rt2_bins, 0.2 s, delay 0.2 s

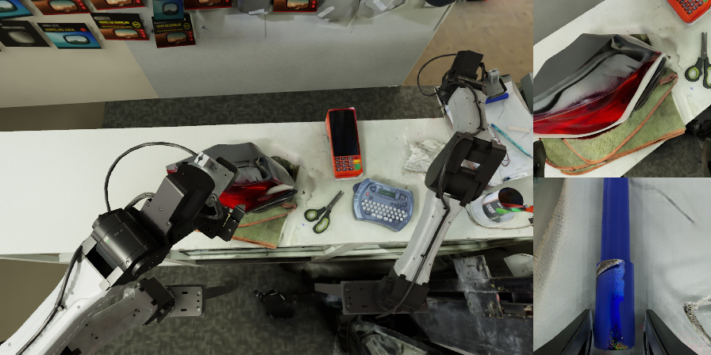R 529 -594 37, 17 -68 -71, -97 -24 0, 33. L 207 102 282, 49 -34 -80, -57 -82 -1, 98. Camera 45 4 890, 31 1 -95, -2 -100 -1

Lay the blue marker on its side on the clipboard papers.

0 115 138 146 130 133 128 102 128 128 128 128 128 128 1
